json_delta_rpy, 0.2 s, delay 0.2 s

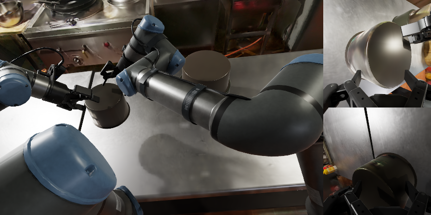R 532 283 248, -16 60 -78, -6 -80 -60, 88. L 451 350 252, 23 -58 -78, -3 -81 59, 88. Camera -18 -7 827, 61 12 -78, 7 -99 -10

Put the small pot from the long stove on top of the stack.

{"right": {"position": {"x": 3.7, "y": -5.9, "z": 2.9}}, "left": {"position": {"x": 2.7, "y": -6.2, "z": 3.4}}}
